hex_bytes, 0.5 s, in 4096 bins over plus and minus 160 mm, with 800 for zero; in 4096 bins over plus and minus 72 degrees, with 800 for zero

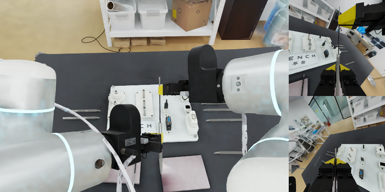R 42 373 342, -65 58 49, 76 50 42, 2. L 30 451 253, 64 59 50, 77 -49 -40, 8. Camera 592, -1 75 66, 100 1 0

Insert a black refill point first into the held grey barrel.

55D7F97FB801805801FFF800800800800800800FFF
